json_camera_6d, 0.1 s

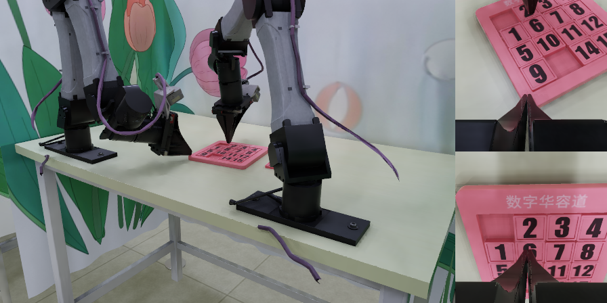R 6 -37 972, 11 88 46, 88 13 -46, 0. L -98 -6 909, 80 7 59, 55 27 -79, 0. Camera 295, 0 -95 -30
{"right": {"position": [0.006, -0.037, 0.972], "rotation": [0.465, -0.457, 0.758, 0.878, 0.127, -0.462], "gripper": 0.000}, "left": {"position": [-0.098, -0.006, 0.909], "rotation": [0.213, -0.960, -0.183, 0.555, 0.273, -0.786], "gripper": 0.000}}

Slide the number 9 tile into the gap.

{"right": {"position": [-0.026, -0.033, 0.938], "rotation": [0.475, -0.390, 0.789, 0.878, 0.148, -0.456], "gripper": 0.000}, "left": {"position": [-0.106, 0.023, 0.909], "rotation": [0.338, -0.927, -0.162, 0.478, 0.317, -0.819], "gripper": 0.000}}
